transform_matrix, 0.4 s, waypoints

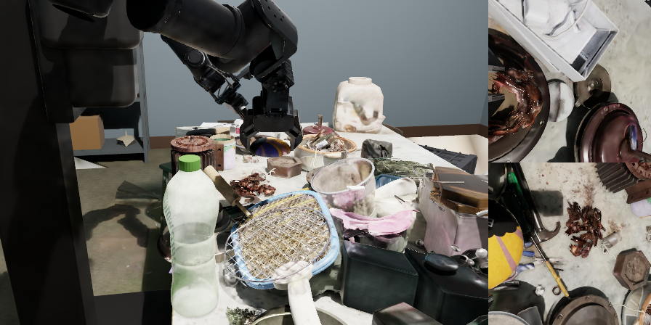R 334 -281 202, 9 50 -86, 98 -17 0, 87. L 410 334 95, 60 15 -79, 26 -97 1, 21. Camera 133 -1102 476, 16 92 -34, 99 -17 1
right matrix: 0.151 0.985 0.087 0.334 0.850 -0.175 0.497 -0.281 0.504 -0.001 -0.863 0.202; gripper: 0.087
left matrix: 0.758 0.259 0.598 0.410 0.209 -0.966 0.154 0.334 0.617 0.008 -0.787 0.095; gripper: 0.021

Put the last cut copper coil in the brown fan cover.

right matrix: 0.152 0.984 0.087 0.335 0.850 -0.176 0.496 -0.281 0.504 -0.002 -0.864 0.202; gripper: 0.046
left matrix: 0.763 0.261 0.592 0.405 0.206 -0.965 0.160 0.337 0.613 0.000 -0.790 0.092; gripper: 0.014
